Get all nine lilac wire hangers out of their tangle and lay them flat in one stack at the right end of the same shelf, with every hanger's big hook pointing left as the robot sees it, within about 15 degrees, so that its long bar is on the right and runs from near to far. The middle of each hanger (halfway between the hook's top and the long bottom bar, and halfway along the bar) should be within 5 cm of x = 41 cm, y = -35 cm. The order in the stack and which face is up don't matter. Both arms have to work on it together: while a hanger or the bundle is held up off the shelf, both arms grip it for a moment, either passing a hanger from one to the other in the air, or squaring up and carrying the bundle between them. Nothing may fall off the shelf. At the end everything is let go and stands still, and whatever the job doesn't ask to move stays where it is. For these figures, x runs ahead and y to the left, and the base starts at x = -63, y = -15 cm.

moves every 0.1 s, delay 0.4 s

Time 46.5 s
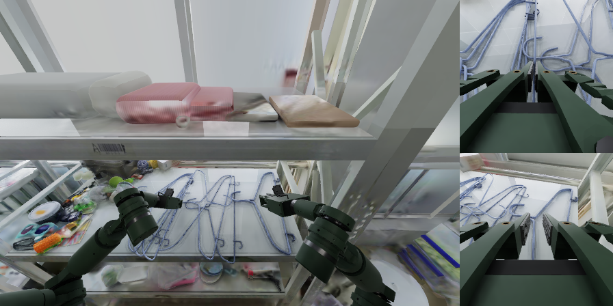C533 R535626361484567572597500522023e590629285 L442648370508581558599500486004e391630290 E500534

hold
hold
hold
R495497499499499504500 L502499499500500497497
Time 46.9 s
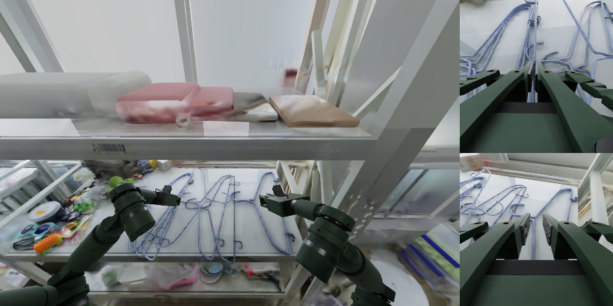C533 R535626361484567572597500522023e590629285 L441645371508581558599500486004e392629292 E500534

R490495498499499508500 L505498498500499493497
R482491497499498516500 L510495497499499486497
R475488495499497522500 L515493495498499481497
R470484494499496528500 L519491493498498476497
R466482493498496531500 L522489493498498472497
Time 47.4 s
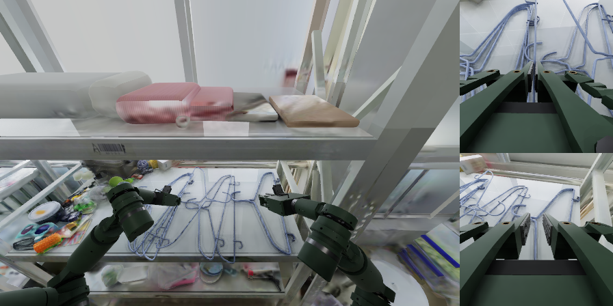C533 R533625361480567572597504523023e590630284 L442645370511581558599497486004e392630290 E500534

R467483493497496532500 L522489492497498471497
R466483493498496532500 L522489492497498471497
R467485493497496531500 L522490492497499471497
R466485492497495531500 L521491492497499471497
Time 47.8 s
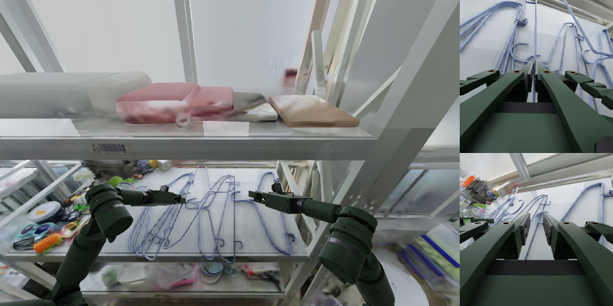C533 R521618359453555570588539528023e590636274 L449640368535575557593465489004e393635282 E500534

R467483493498496531500 L522490492497498471497e521512456
R467483493497496531500 L522490491497498471497e524509456
R470486494497496528500 L522489492497498471497
R474488495498497525500 L522490492497498471497
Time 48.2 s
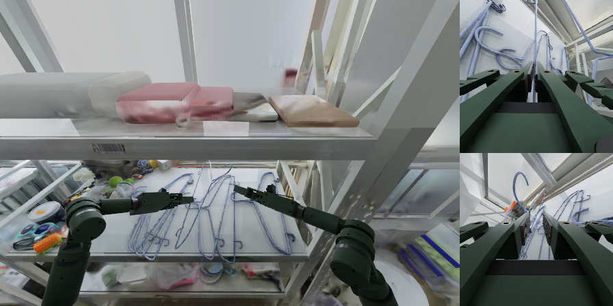C533 R505609356428526564556577532023e590642255 L460635365564554555568427492004e397642266 E500534

R481493496499498516500 L519492493498499475497
R488497497499498510500 L516494494498499479497
R494498498500499505500 L512496496498499485497
Re498500499 L508498497498499490497
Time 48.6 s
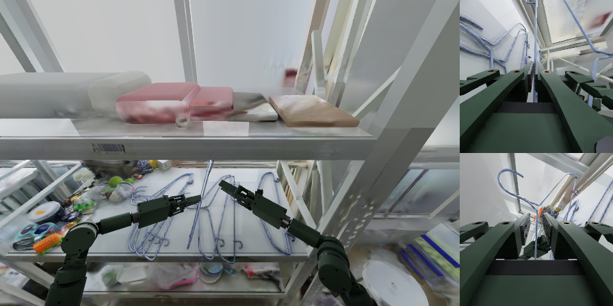C533 R491601354420491559514594532023e588644241 L470629362580523555530405497004e406645249 E500534

L503499498499500496497
hold
hold
hold
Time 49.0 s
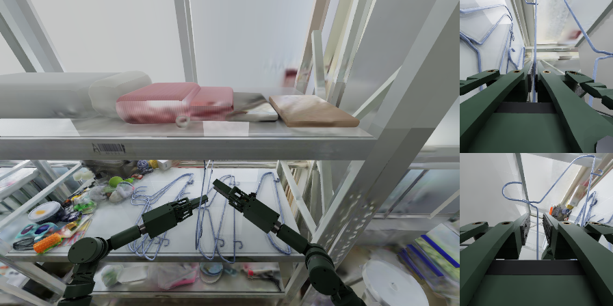C533 R487599353421481558500595531023e590644240 L476626360583502556502400500004e412645239 E500534

hold
R498500501
R495500501
R490500500
R486500500
R484499500499500499500
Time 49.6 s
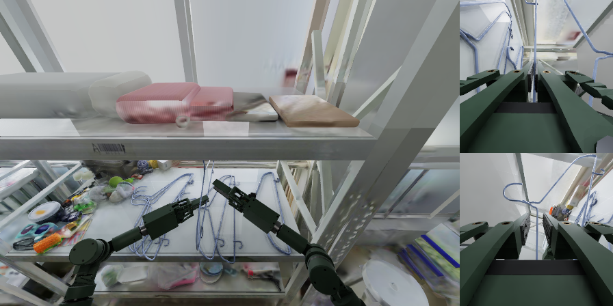C533 R487600353421481558500595531023e589644240 L476626360583501556500400501004e412645238 E500534

R483499500
R486499501
R489500500
R493500500
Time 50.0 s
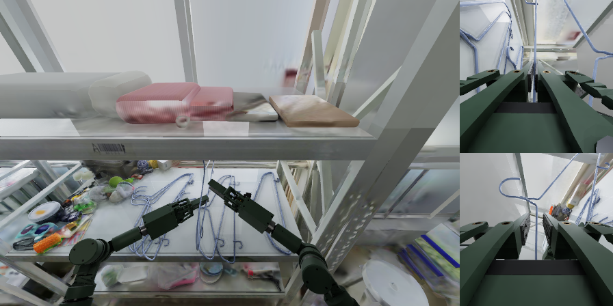C533 R482600353420482558501595531023e585644240 L476626360583501556500400501004e412645238 E500534

R497500500
hold
hold
hold
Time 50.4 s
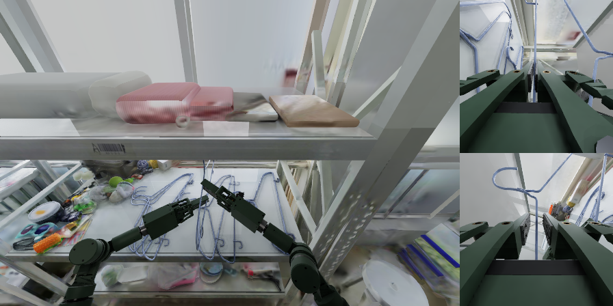C533 R477600353420483558501595530023e579642240 L476626360583501556500400501004e412645238 E500534

hold
R499499500500500500477
R499499500500500500477
R500500500500500500487
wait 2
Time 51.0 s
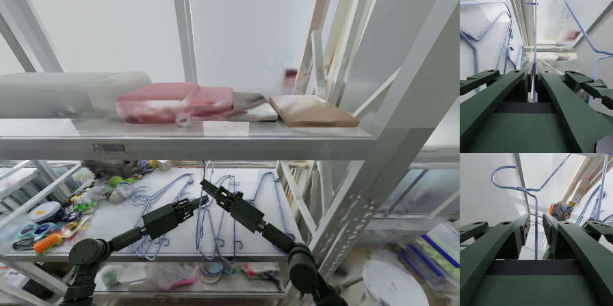C533 R476600353420482558501595531018e579642240 L476626360583501556500400501004e412645238 E500534

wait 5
L500500500500500500523
L500500500500500500523
L500500500500500500520
L500499500501500500505
hold
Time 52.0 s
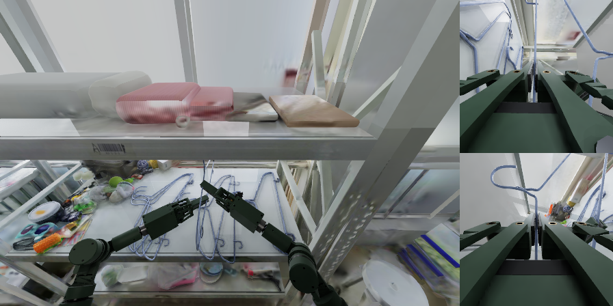C533 R476600353420483558501595530003e578642240 L476626360583501556500400501004e412645238 E500534

hold
hold
R501501501 L498500500
R502501501500500498497 L495500499
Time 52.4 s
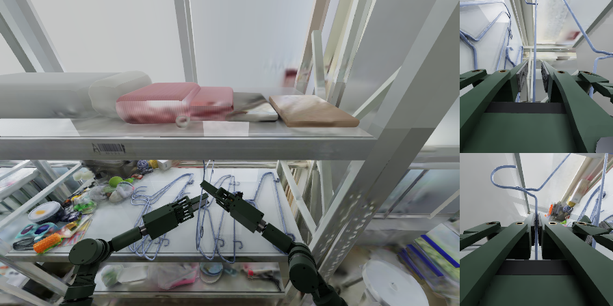C533 R476600353420483558501595531004e578642240 L476626360583500556500400500025e412645238 E500534

R507505502500501492497 L488500498
R513507503499501487497 L481500497501500502500
R520511505499501480497 L475499500504500508500
R526514508499501475497 L471497503506501513500
R530515509499501473497 L472496508509502520500
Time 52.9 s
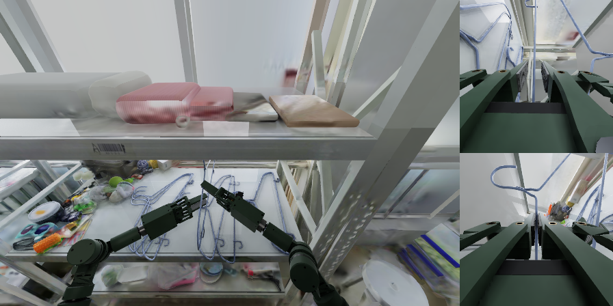C533 R477601353420486558505595531004e578642241 L474626359583500556500400500025e410645238 E500534

R532519510500501470497e510494551 L472495512512502525500
R534523510500501470497e512490553 L472494514514502527500
R535524510500501470497 L473494515514503528500
R536526510500501470497 L473494515513503528500
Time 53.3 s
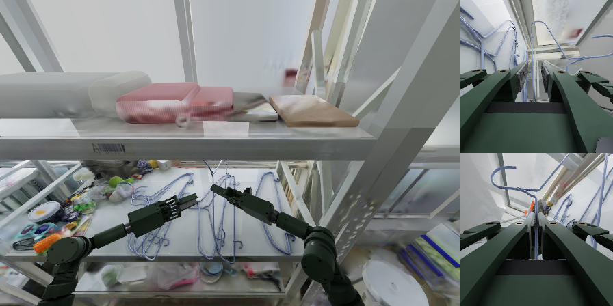C533 R486608355420515559537589528004e575640248 L463626360583510556516401493025e401646243 E500534

R538529510500501471497 L473492516514502527500
R541533509500500471497 L473493515514503528500
R543534509499500471497 L473493515514503529500
R541533508499501473497 L473493515514503529500
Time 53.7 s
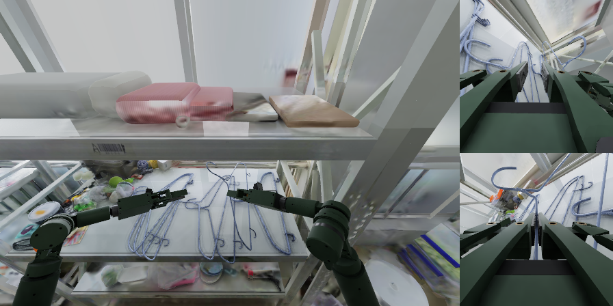C533 R501619359437551559574563525004e579636269 L451624366576532557553419474025e386643257 E500534

R538531507500501476497 L474493515513503528500
R528527505500500483497 L477494513512502524500
R520524504499500488497 L480495511511502521500
R510519501499500493497 L487497507507502515500
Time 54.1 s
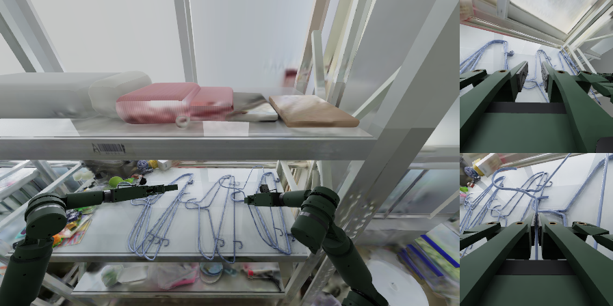C533 R519634362465574558594525524004e583630281 L439622372560549563579456458025e374637271 E500534

R504514500 L492497505504501510500
R502509500 L496498503502501504500
R501506500
R500503500
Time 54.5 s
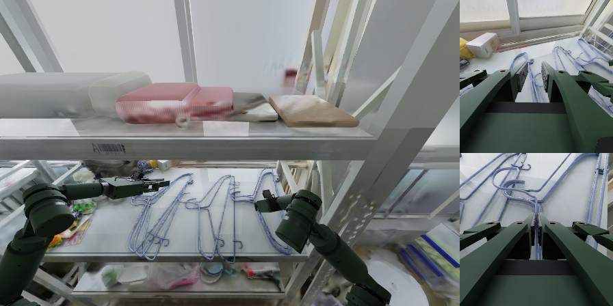C533 R530645364484580557597503523004e587629284 L429620378544556570587493451025e366630278 E500534

hold
hold
hold
R500500500500500500521
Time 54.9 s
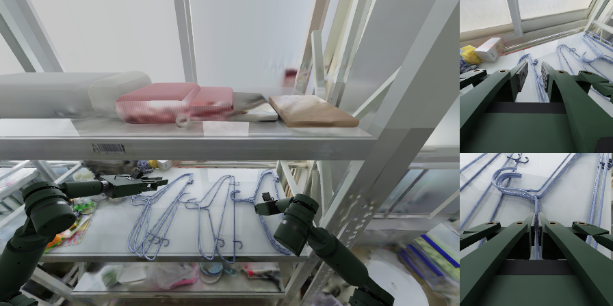C533 R531649364485581557597502523004e588630283 L428619379541557571587499450025e364629279 E500534

R500500500500500500521
R500500500500500500518
hold
hold
hold
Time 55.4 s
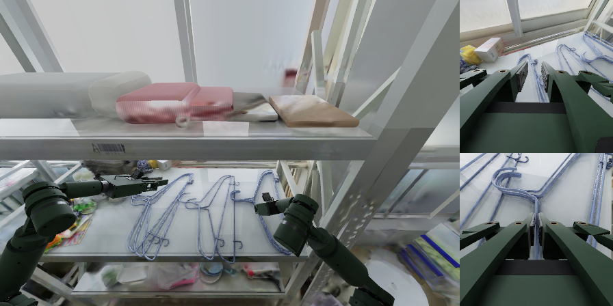C533 R531649364485581557597502523005e588630283 L428619379541557571587500450025e364629279 E500534

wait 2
R500499500
R501492499501500500500
R501486498
R502475497505500501500
R504465496509500502500
R506464495510500502500
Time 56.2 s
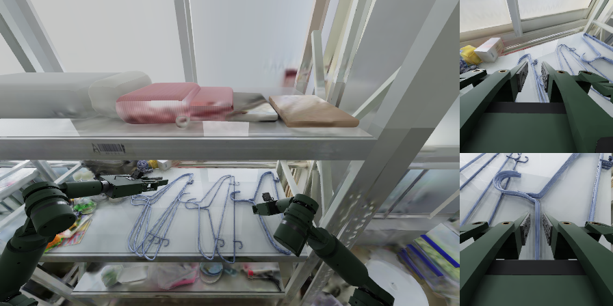C533 R531648364485580557597502523023e588630283 L428619379541557571587500450025e364629279 E500534

R507466495510500502500
R506474496508501501500
R504483497505501501500
R501492499
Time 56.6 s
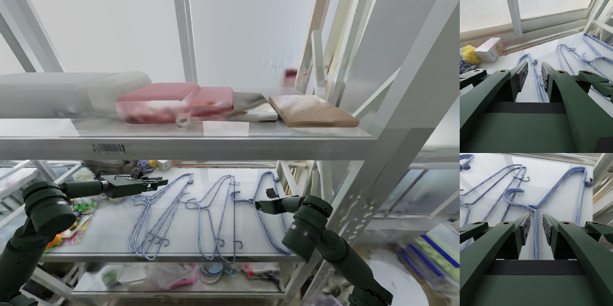C533 R532636363484574565597501523023e588629284 L428619379541557571587500450025e364629279 E500534

hold
hold
hold
B500505500
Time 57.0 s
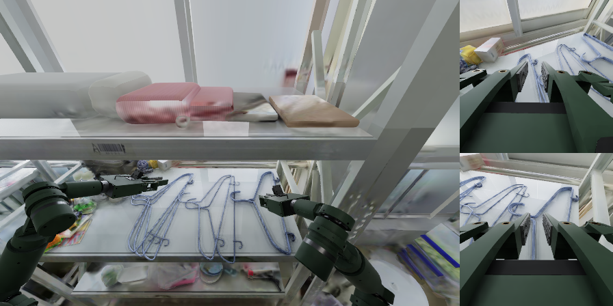C533 R534627361483567572597500523023e589629284 L428619379541557571587500450025e364629279 E500534

B500510500
B500515500
B500518499
B500519499
B500519499
B500519499
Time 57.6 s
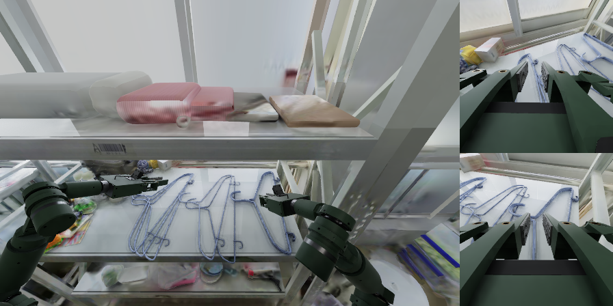C533 R534626361483567572597500523023e588629284 L427619379541557571587500450025e364629279 E500534

B500520499
B500520500
B500520500
B500520499
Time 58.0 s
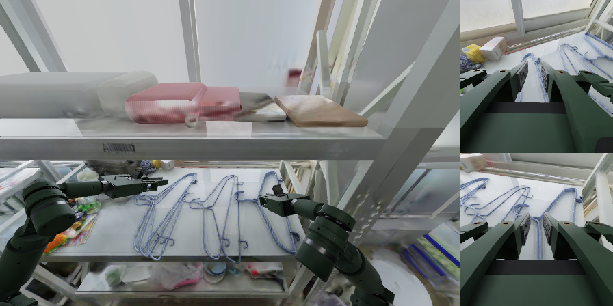C534 R533626359483567572597500523023e588629282 L427619376541557571587500450025e364628276 E500534

B500519499
B500519499
B500519499
B501519499
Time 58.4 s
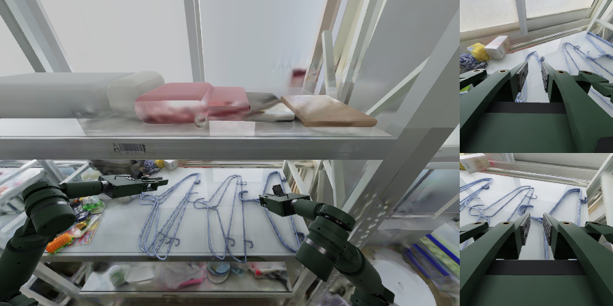C534 R533626360481567572597500525023e589629284 L426619375540557572588500452025e365629275 E500534

B501520500
B501520500
B500520499
B500520499
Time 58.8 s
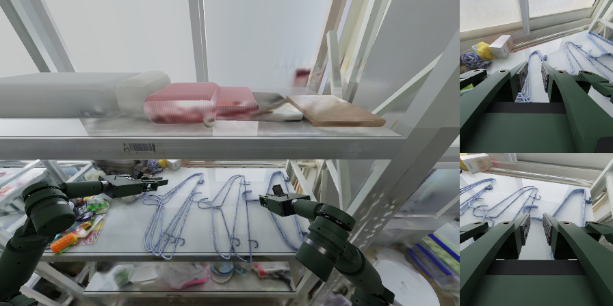C534 R534626357483567572597500522023e588629279 L428619374541557571587500450025e364628275 E500534

B500519499
B500519499
B501519499
B501519500
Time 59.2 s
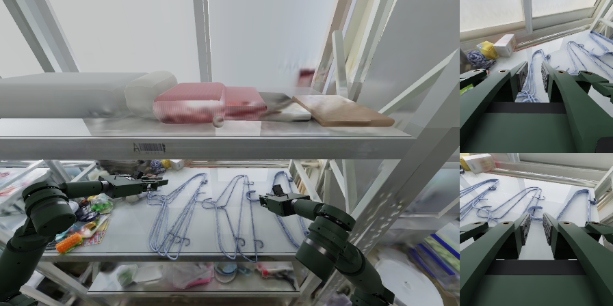C533 R534626360482567572597500524023e589629284 L427619376540557572587500451025e365628276 E500534

B501520499
B501520499
B500520499
B500520499
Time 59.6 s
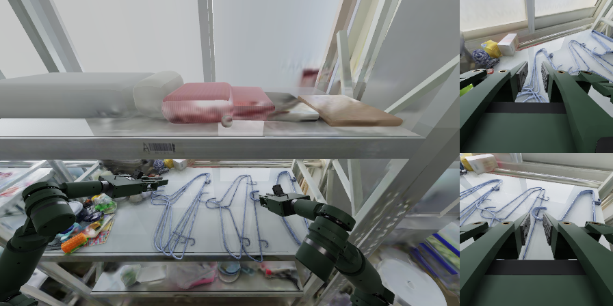C534 R534626358482567572597500523023e589629282 L428619375541557571587500451025e365628276 E500534

B500519499
B501519500
B501519500
B501519499
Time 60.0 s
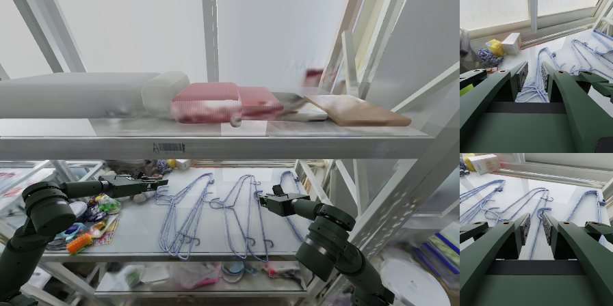C534 R533630356482567572597500524023e589633279 L427623372540557572587500451025e365632272 E500534

B501520499
B500520499
B500520499
B500520499
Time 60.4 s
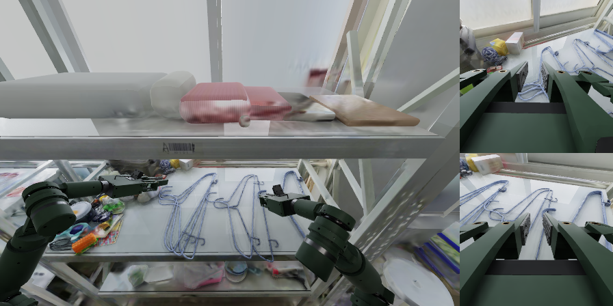C534 R536627359481567572597500525023e592630284 L429620375540557572588500452025e368630274 E500534

B500519500
B501519500
B501519499
B501519499
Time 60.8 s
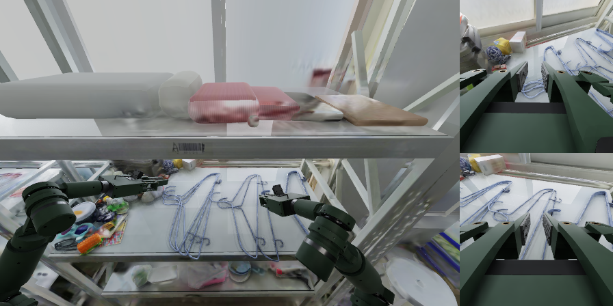C533 R532626359483567572597500523023e587629282 L425619376541557571587500450025e362629277 E500534

B501520499
B500520499
B500520499
B500520499
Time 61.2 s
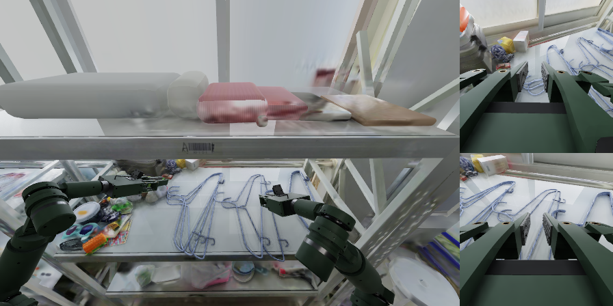C533 R533626360483567572597500523023e588629283 L427619377541557571587500451025e364629277 E500534

B501520499
B501519500
B501519500
B501519499
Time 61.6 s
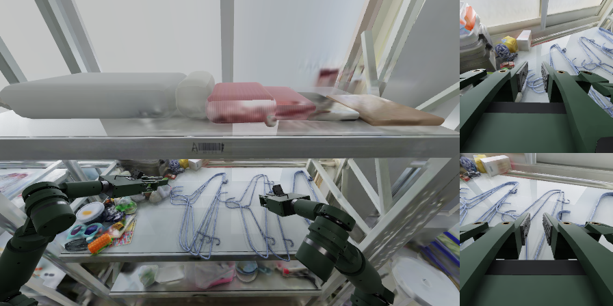C534 R536627359481567572597500525023e592630284 L429620374539557572588500452025e368629273 E500534

B501519499
B500520499
B500520499
B500520499
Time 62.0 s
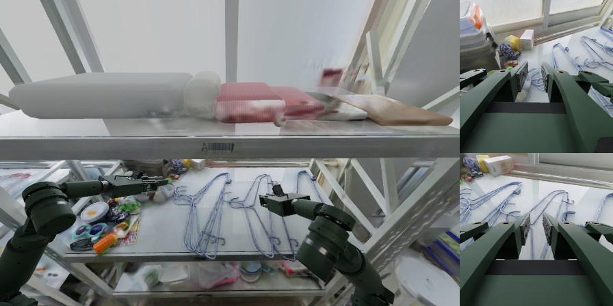C534 R532629356482567572597500524023e588632280 L425622372540557572587500451025e363631272 E500534

B500520499
B501519499
B501519500
B501519500
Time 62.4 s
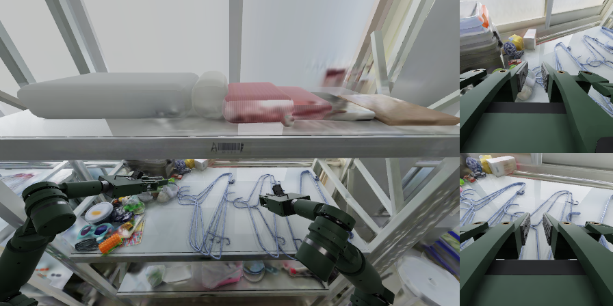C534 R535627358483567572597500522023e589630281 L429620376541557571587500450025e365630277 E500534

B501520499
B501520499
B501520499
B500520499
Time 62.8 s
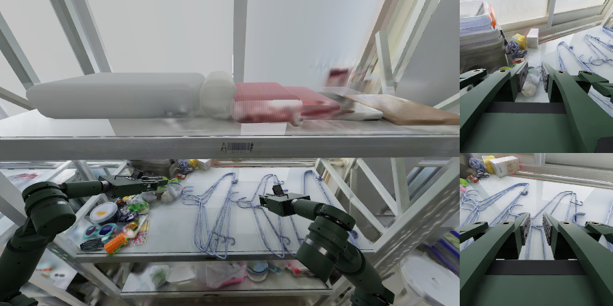C533 R534626363481567572597500525023e590629288 L427619378539557572588500452025e366628277 E500534

B500519499
B500519499
B501514500
B501509500
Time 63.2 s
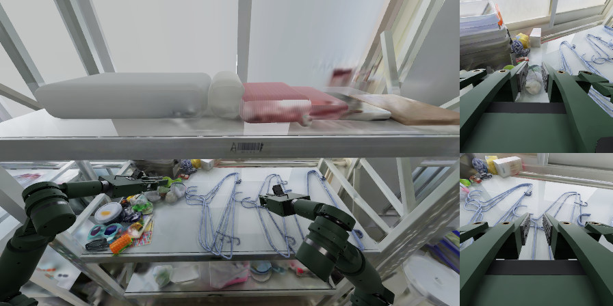C533 R536627361482567572597500524023e591630284 L429620377540557572587500451025e367629277 E500534

B501505500
hold
hold
hold
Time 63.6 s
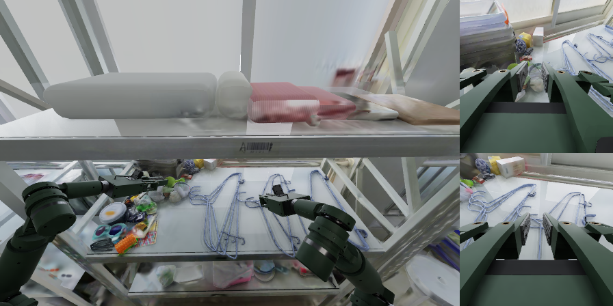C534 R536627358482567572597500524023e591630282 L429620374540557572587500451025e367630274 E500534

hold
R506503502499502500500
R512507504498504499500
R523514509496508499500
R532519513494511500500
R540523515493514500500
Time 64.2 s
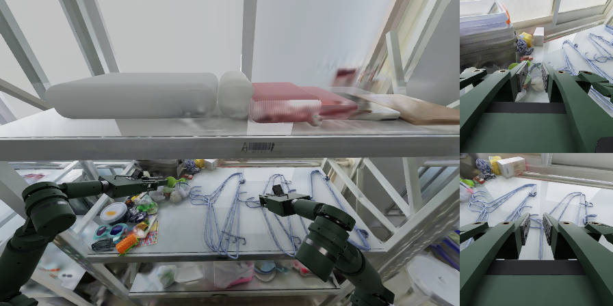C534 R536628358482567572597500524023e592630282 L429620374540557572587500451025e367630274 E500534

R547527518491516499500
R542525517492514499500
R536521514494513500500
R526515509495509500500
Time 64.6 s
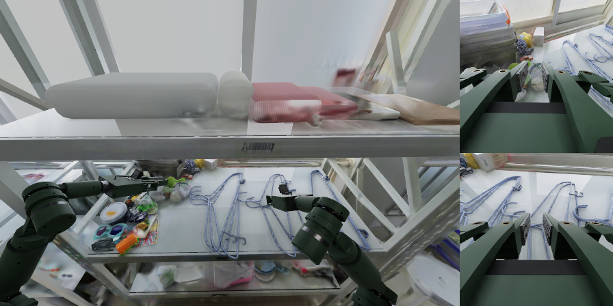C534 R548634362493573568600501510023e594631282 L429620374540557572587500451025e367630274 E500534

R516509506497505500500
R508504503
R502501501
hold
